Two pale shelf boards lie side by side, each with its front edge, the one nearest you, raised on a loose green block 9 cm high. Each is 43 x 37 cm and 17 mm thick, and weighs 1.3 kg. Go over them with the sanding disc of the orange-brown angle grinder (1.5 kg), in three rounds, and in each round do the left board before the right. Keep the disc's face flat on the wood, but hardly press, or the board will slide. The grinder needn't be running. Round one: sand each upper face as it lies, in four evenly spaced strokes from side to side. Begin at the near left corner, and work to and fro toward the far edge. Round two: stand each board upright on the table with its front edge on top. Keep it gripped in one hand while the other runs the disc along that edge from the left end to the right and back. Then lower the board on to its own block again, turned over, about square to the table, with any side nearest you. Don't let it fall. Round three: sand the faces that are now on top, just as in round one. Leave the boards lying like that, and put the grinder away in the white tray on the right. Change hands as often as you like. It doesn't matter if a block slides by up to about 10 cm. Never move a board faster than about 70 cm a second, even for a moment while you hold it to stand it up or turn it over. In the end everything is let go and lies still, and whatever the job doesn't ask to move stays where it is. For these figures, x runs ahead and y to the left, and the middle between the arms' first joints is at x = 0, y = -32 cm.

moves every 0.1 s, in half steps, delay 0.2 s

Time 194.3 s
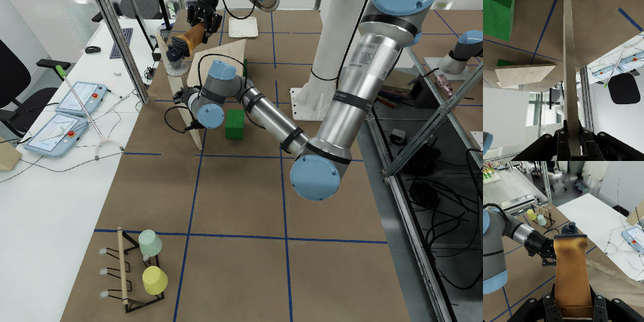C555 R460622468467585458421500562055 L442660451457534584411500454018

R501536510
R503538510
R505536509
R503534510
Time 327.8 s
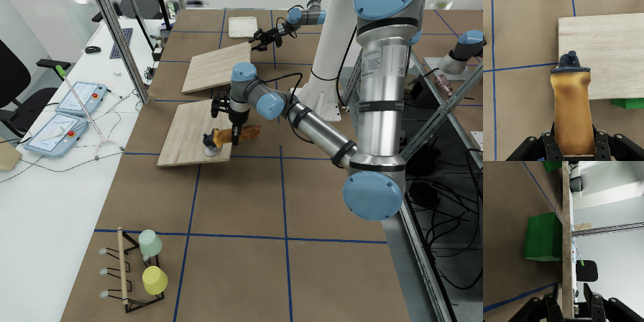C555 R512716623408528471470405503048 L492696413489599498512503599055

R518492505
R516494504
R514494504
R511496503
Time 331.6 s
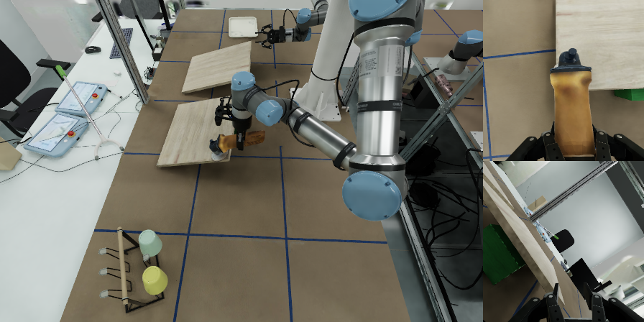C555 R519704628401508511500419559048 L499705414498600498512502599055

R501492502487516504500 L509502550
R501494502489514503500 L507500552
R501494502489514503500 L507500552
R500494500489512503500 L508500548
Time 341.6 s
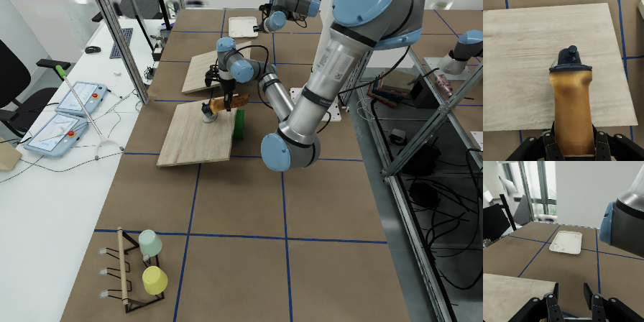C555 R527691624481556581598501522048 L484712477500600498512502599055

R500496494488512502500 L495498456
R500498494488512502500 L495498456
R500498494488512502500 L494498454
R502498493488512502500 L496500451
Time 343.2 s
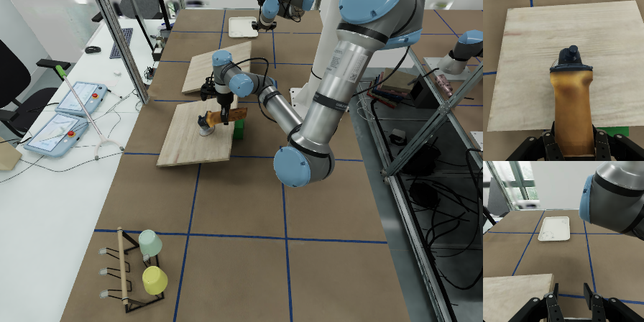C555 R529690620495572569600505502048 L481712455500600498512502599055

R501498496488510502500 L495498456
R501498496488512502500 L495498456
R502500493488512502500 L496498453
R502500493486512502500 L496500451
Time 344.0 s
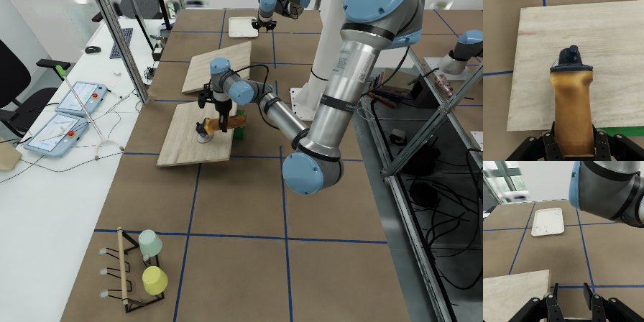C555 R530690619500579561599506492048 L480712443500600498512502599055

R500498494488510502500 L495498456
R500498494488510502500 L495498456
R500500494485510500500 L496500453
R502500493485510500500 L496500451
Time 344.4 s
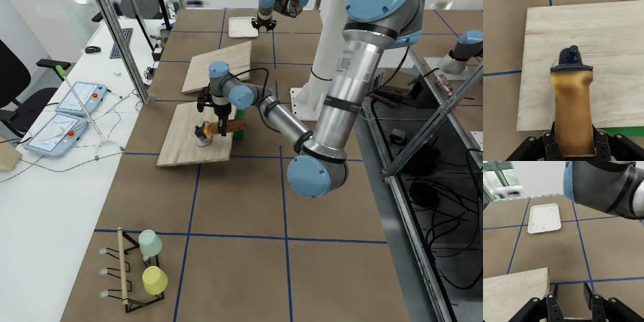C555 R530690618503582557599506487048 L479712438500600498512502599055

R502500493485510500500 L496500451
R502500493485510500500 L496500451
R502498493485512500500 L495500449
R500498494488510502500 L495500456
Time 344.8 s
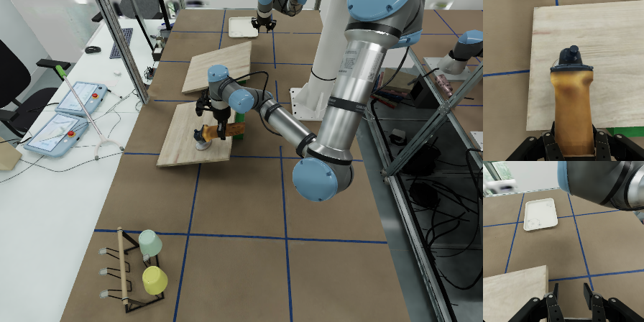C555 R531690617505586552598505483048 L479712432500600498512502599055

R500498494488510502500 L495500456
R500500494488508502500 L494500454
R500500494488508502500 L496500451
R501500496487508500500 L495500449
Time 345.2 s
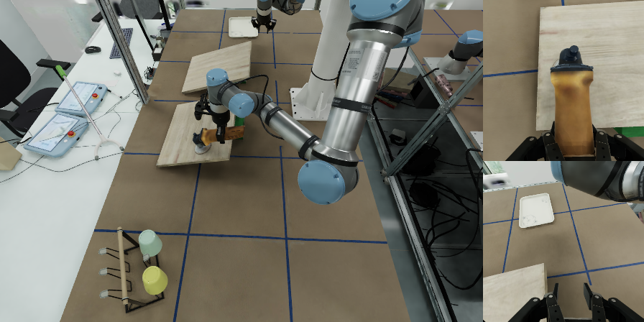C555 R531690616507588547598504479048 L478712427500600498512502599055

R501500496487508500500 L495500449
R501500496487508500500 L495500449
R500500494487508500500 L495500449
R500498494490508501500 L497502455
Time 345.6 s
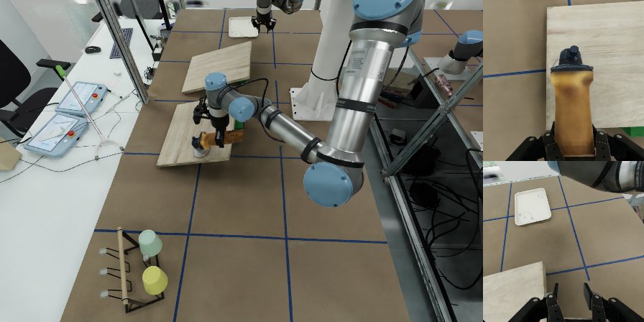C555 R531691616508591542597502476048 L477712421500600498512502599055

R501498496492506500500 L486504467
R499498496492506500500 L475508480
R499498498494504500500 L466510491
R499500498494504500500 L458512498
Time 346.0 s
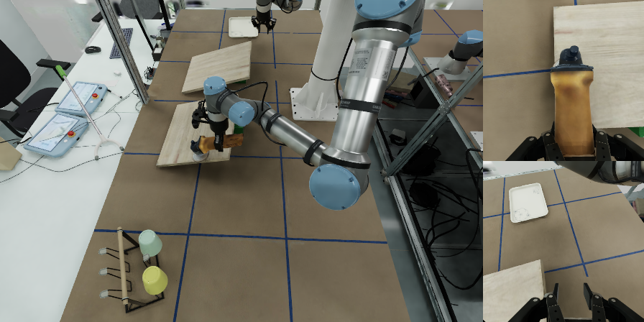C555 R532691615509592537596501473048 L476712417500600498512502599055

R499500498494504500500 L455512503
R499500498494504500500 L452512506
R499500498494504502500 L452512506
R501500498 L452512506
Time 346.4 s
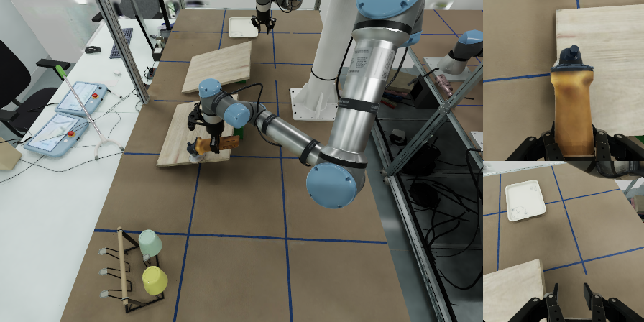C555 R532691615510593535596500471048 L471714416500600498512502599055

L464510505
L466508504
L468508505
L468508505
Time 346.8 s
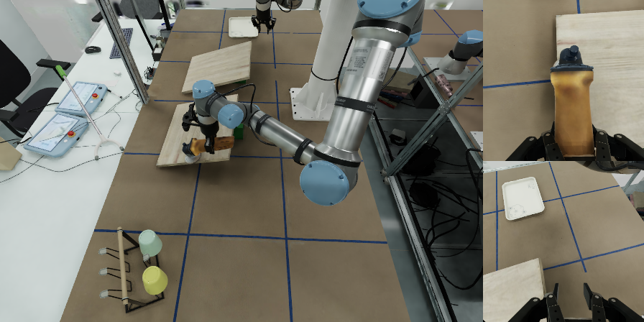C555 R532690614510594533595500470048 L466715417500600498512502599055

L468508505
L470508505
L472506504
L474506504
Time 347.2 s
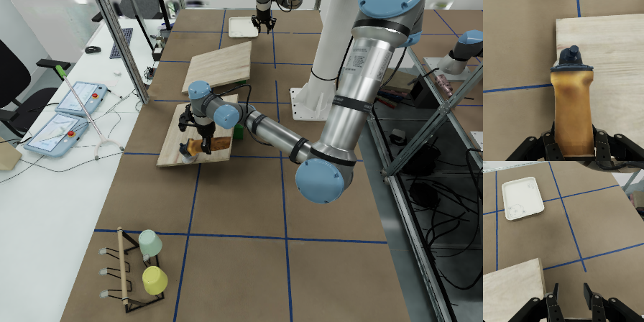C555 R532691614510594533595500470048 L463716417500600498512502599055

L476506505
L480504504
L482504503
L482504503
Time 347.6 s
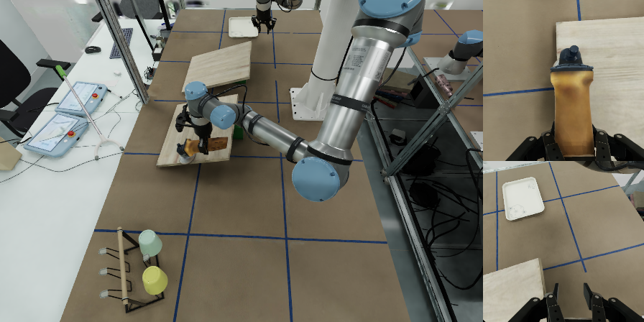C555 R532690614510594533595500470048 L460717417500600498512502599055

L484504503
L486502502
L486502502
L489502503
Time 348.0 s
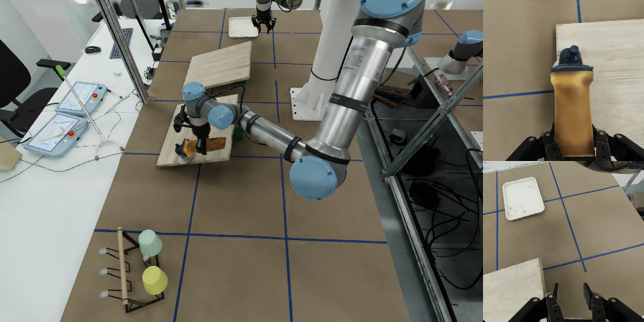C555 R532690614510594533595500470048 L458718418500600498512502599055

L489502503
L490502503
L490502503
L490502503
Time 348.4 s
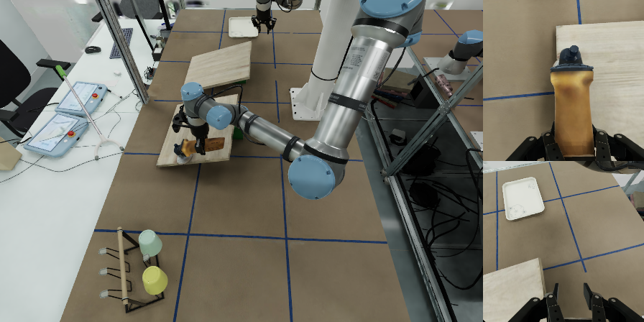C555 R532691614510594533595500470048 L457718418500600498512502599055

L490500503
L490500503
L490500503
L490500503
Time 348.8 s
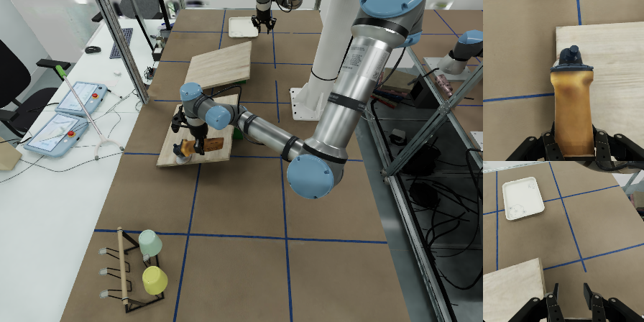C555 R532691614510594533595500470048 L456718418500600498512502599055

L490502503
L492502502
L494502502
L494500502
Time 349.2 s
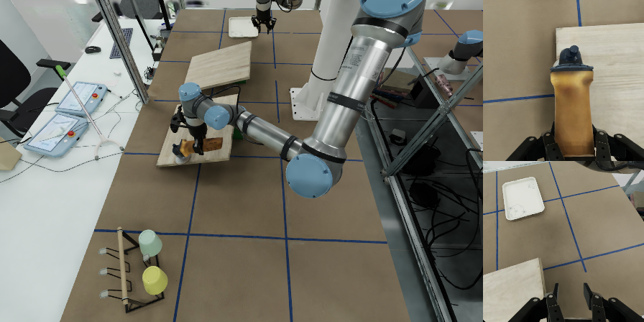C555 R532691614510594533595500470048 L455718418500600498512502599055

hold
hold
hold
hold
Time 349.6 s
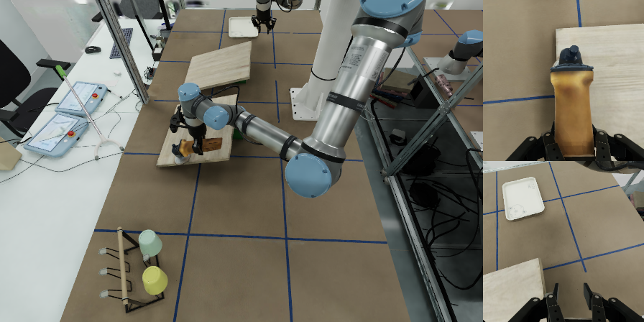C555 R532691614510594533595500470048 L454719418500600498512502599055

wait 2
L502500512
L503500524
L504502534
L505504544
L507504550
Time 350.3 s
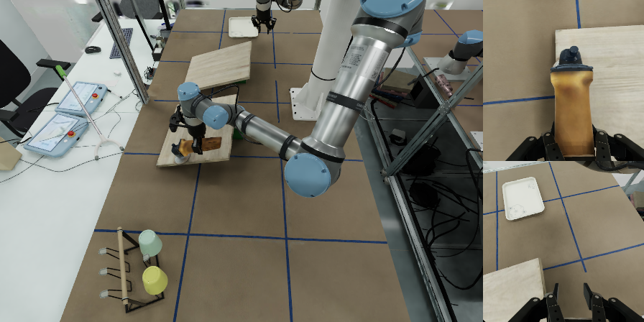C555 R532691614510594533595500470048 L454718419500600498512502599055

L505504551500498500490
L505504553
L505504553
L506502542
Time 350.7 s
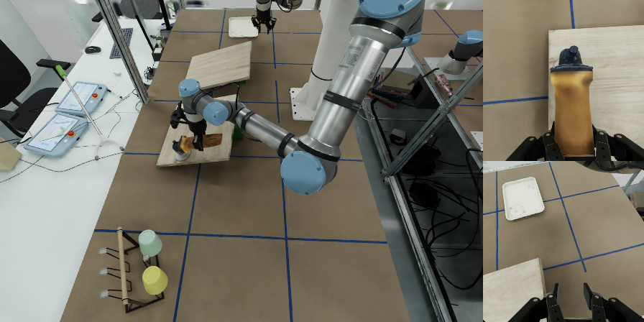C555 R532691614510594533595500470048 L454718425500600498511502599055

L506502542
L506502542
L507502546
L508502548
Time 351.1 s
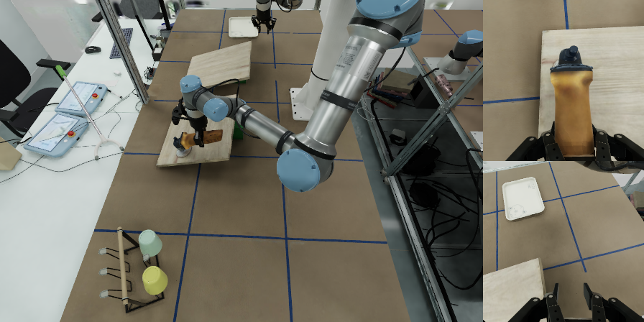C555 R532691614510594533595500470048 L454719431500600498511502599055

L507502550
L507502552
L507502552
L507502546
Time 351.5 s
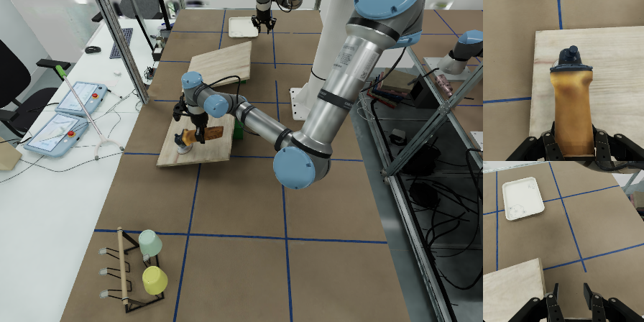C555 R532691614510594533595500470048 L455719436500600498511502599055

L507502546
L507502546
L508502548
L509502550
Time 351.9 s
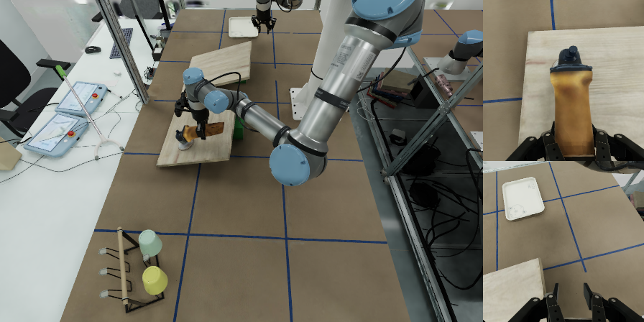C555 R532691614510594533595500470048 L456718442500600499511501599055

L507504550
L507504550
L507504550
L507504546
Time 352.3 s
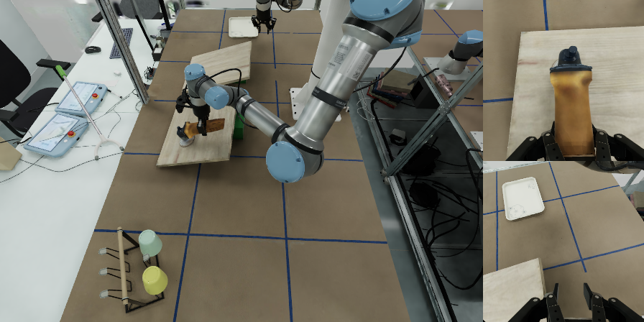C555 R532691614510594533595500470048 L456718447500600499511501599055

L507504546
L507504546
L508504548
L509504550
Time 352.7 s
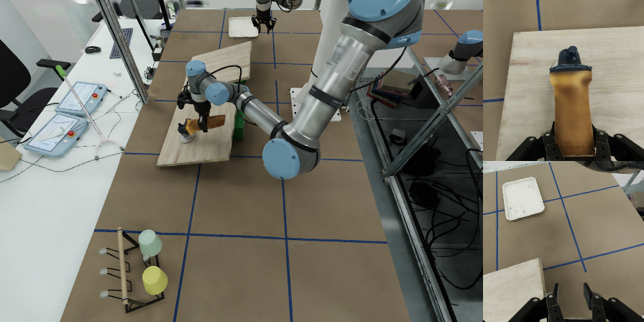C555 R532691614510594533595500470048 L457718452500600499511501599055

L509502550
L507502550
L507502550
L507504546
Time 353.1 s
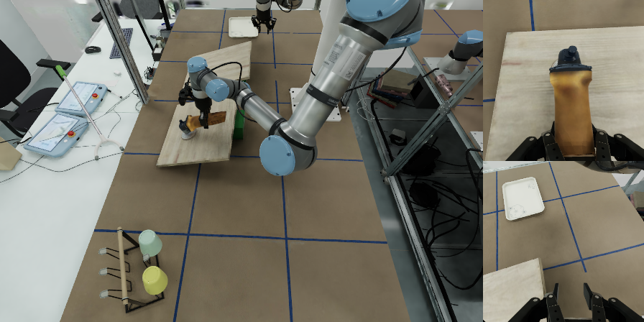C555 R532691614510594533595500470048 L457718458500600499511501599055

L507504546499500498490
L507504546
L508504548
L509504550
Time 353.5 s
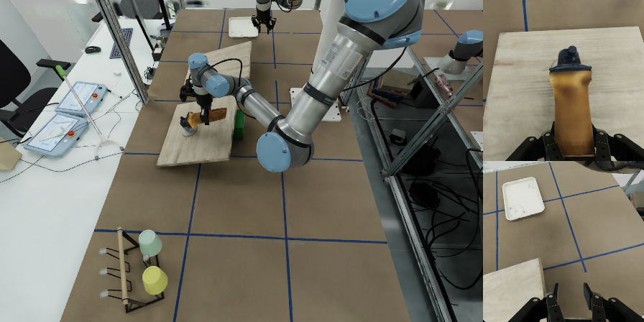C555 R532691614510594533595500470048 L458718464500600498511501599055

L509504550
L509502550
L507502552
L507502546
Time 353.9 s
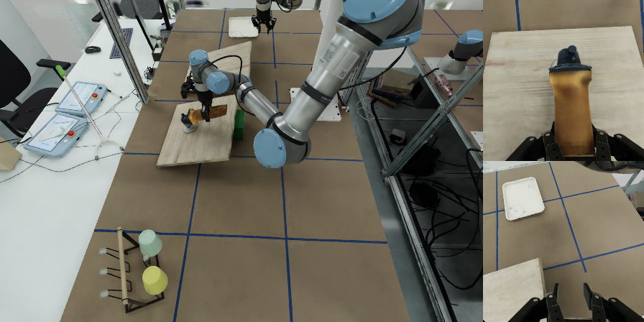C555 R532691614510594533595500470048 L458719469501600499511501599055

L507504546
L507504546
L508504548
L509504550
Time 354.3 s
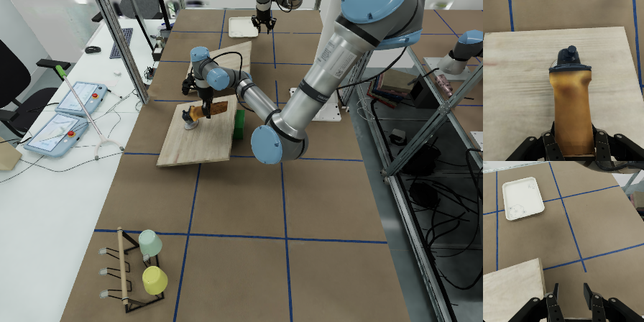C555 R532691614510594533595500470048 L459718475501600498511501599055

L507502550
L507502552
L507502552
L507504546
